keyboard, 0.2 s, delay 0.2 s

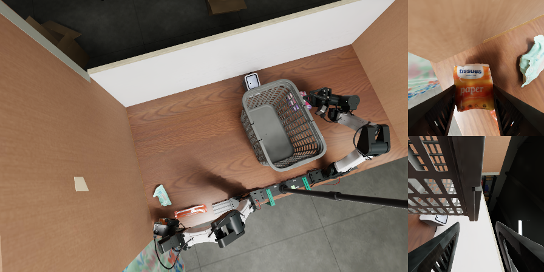R 545 914 427, -99 -8 14, 8 -100 0, 57. L -211 1146 -243, -54 83 16, 19 -6 98, 55. Camera 1190, 0 97 22, 100 0 0

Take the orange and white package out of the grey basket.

L> a1 f11 x10
